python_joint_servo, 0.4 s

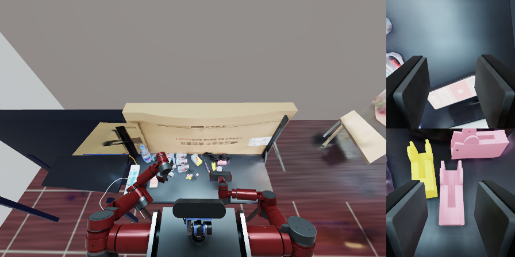R joints 146 -87 -3 83 11 -82 -87, 490 -165 59, 71 -4 -71, -5 -100 0, 34. L joints -128 -99 141 -97 -29 125 44, 401 216 147, -1 0 -100, -94 34 1, 35. Camera -90 5 1241, 65 2 -76, 2 -100 -2
right.servo_j([2.541, -1.526, -0.056, 1.446, 0.185, -1.430, -1.511])
right.gripper.move(0.034)
left.servo_j([-2.227, -1.727, 2.466, -1.700, -0.514, 2.184, 0.776])
left.gripper.move(0.035)

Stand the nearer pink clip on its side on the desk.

right.servo_j([2.520, -1.517, -0.081, 1.412, 0.163, -1.376, -1.497])
right.gripper.move(0.032)
left.gripper.move(0.034)
